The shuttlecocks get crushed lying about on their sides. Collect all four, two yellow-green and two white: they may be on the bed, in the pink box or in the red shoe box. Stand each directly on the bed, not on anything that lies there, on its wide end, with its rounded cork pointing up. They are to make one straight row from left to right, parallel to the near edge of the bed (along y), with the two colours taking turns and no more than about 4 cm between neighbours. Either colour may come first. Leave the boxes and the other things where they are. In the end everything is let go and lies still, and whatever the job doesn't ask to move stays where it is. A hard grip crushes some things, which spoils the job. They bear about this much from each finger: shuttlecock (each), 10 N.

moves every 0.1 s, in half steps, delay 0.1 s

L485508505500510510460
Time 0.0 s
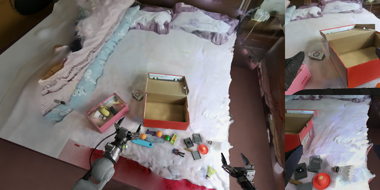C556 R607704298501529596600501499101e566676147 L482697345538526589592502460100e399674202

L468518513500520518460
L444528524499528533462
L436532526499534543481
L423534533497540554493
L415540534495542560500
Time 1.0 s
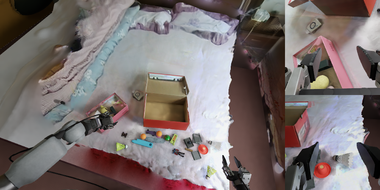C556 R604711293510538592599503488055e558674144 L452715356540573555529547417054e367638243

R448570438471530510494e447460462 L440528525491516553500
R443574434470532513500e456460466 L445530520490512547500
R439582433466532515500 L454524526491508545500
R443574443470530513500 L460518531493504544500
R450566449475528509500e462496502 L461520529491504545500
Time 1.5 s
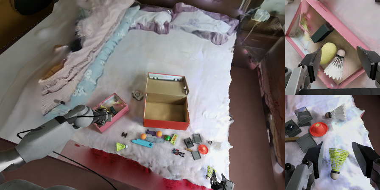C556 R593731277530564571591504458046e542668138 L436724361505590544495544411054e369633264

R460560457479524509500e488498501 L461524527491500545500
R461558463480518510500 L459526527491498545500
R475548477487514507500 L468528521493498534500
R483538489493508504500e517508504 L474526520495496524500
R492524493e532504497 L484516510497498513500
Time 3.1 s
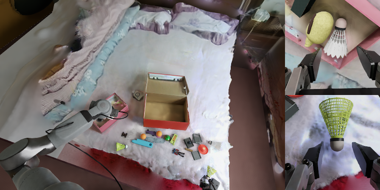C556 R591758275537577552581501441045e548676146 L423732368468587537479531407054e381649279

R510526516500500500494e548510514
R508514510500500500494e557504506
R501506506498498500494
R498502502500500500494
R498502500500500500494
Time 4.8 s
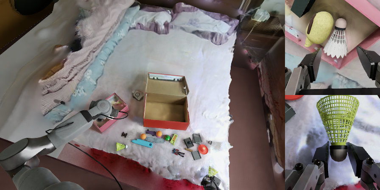C556 R593756276537578551581500441028e559677147 L423732368468587537479531407053e381649279

R500470510
R502494502
R502496502
R502496502
R502496502
R502496502
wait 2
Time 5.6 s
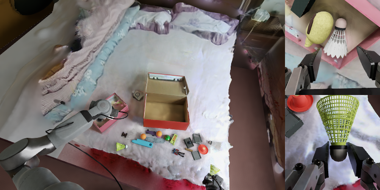C556 R592750278537577552581501441028e561676146 L423732368468587537479531407053e381649279

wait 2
R488492501499508513500
R474484503498516527500
R470476513500524539500e479526525
R474478514501528543500e480532533
R478482513501528543500
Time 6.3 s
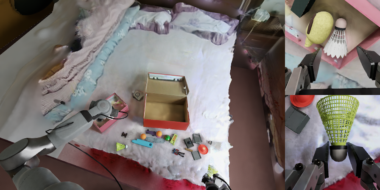C556 R587748277525585546570517431028e556679149 L423732368468587537479531407053e381649279

R476486511499530545500
R478486511500532547500e497530542
R478486511500532549500e502528540
R475492509497534554500
R473496510496538556500
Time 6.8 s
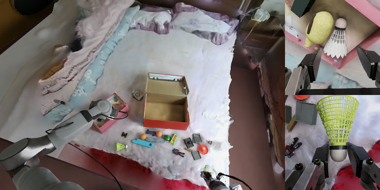C556 R579744279495591541535540415028e552687159 L423732368468587537479531407053e381649279

R470496511496540560500e523512522
R467498509497542564500e541500501
R471504500493540563500
R465506501493540565500
R464506506496542566500e506494491
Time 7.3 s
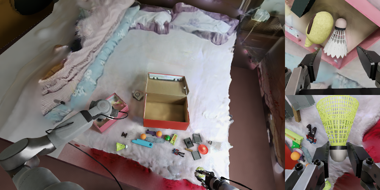C556 R571742281459579546478541411028e553690164 L423732368468587537479531407053e381649279

R464510506494544567500e511486477
R466520495491538561500
R465520497494536559500
R467524501496530550500e469498496
R469532498494524540500e448506517
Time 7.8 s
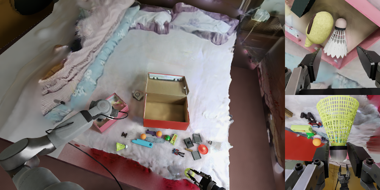C556 R563744283441551563433512427028e548690164 L423732368468587537479531407053e381649279

R477534497495514524500
R487528505500508510500
R499516504
R498506502
hold
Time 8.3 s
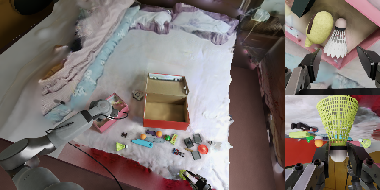C556 R559751282440543567426500433028e541691166 L423732368468587537479531407053e381649279

hold
hold
hold
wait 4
R500500500498500500517 L488526509505504493500
R500500500498500500517 L475552518507506486500
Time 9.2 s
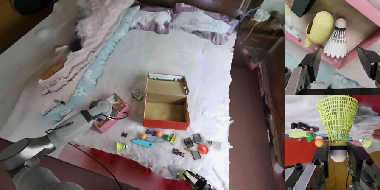C556 R559751282440543567426500433030e541691166 L423733369469587538479533408053e381649278

R500498500500498500513 L456564514506506489500
L456562515508506488500
R510488492 L466552513505502493500e500524473
R521480481502500498500 L474544512e514536489
R531472483506498482500 L494528509498498498495
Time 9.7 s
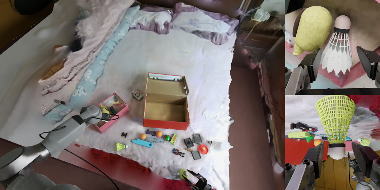C556 R560750281439544566426500432045e542690166 L417747373480587544477540411053e378651271

R532468485508494470500 L493518508498498500495
R529466492515488456500e531464436 L495504507500500500494
R530466498523484444500e539456424 L500502502500500500494
R518470500528478441500 L500500500502500500494e504512491
R517466511534478440500 L500500500502500500494e504516491
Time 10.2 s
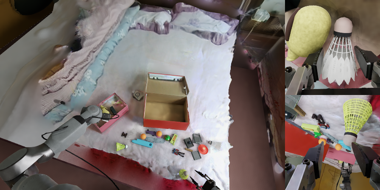C556 R569741280452554569439536429045e545685156 L416750375480588544478539411046e380655271

R518472517532482450495e520468459 L502502498500500500494
R514478516529484463495e538470459 L502500500500500500494
R508490509524482468495
R506492511523484473500
R511494514522486471500e596456459
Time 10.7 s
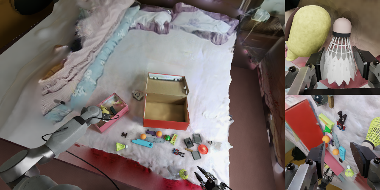C556 R572733284462550578473574439040e549679149 L416750374480588544478539411041e381656270

R508498510522482469500 L500500500500500500507e507516492
R502500510523480475500 L502484500e504512491
R507500513522482477500e573476497 L502470500
R508504507515488483500e563478499 L499434504
R503504503510492488500 L497410503
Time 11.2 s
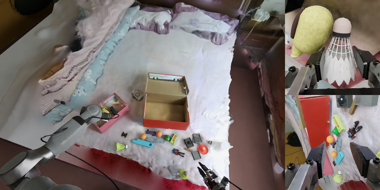C556 R574729289462541583501590456039e568672144 L416746374480588543478539410041e380657268

R500508498503496493500 L498434509
R502506498e518492498 L500474508
Re518492498
hold
hold
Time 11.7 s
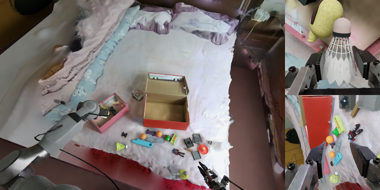C556 R575730289462541583507591458039e574670144 L416736374480588544478540411041e378652269

hold
hold
hold
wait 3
R503498505509494494500
R506496511516488486500
